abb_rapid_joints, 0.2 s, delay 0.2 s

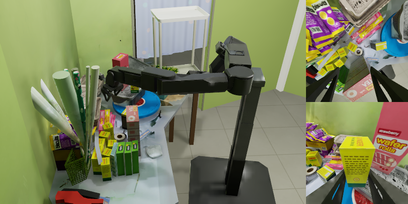R joints -25 19 27 -89 -19 -10 25, 589 -148 208, 96 23 -17, 25 -96 10, 47. L joints 91 -15 -97 35 94 -7 -74, 680 167 299, 21 -8 -97, -45 -89 -3, 71. Camera 230 1564 1254, 12 -82 -56, -99 -15 0
T_ROB_R: MoveAbsJ [-25.0,18.8,27.1,-88.9,-19.3,-10.1,24.5], vmax, fine, tool0;
T_ROB_R: g_MoveTo 47.1;
T_ROB_L: MoveAbsJ [91.0,-14.6,-96.7,35.0,93.7,-6.9,-73.8], vmax, fine, tool0;
T_ROB_L: g_MoveTo 70.9;

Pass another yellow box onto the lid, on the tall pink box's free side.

T_ROB_R: MoveAbsJ [-22.0,18.6,24.4,-92.9,-16.4,-17.0,26.6], vmax, fine, tool0;
T_ROB_R: g_MoveTo 40.2;
T_ROB_L: MoveAbsJ [88.5,-19.8,-97.3,39.2,93.4,-0.4,-71.4], vmax, fine, tool0;
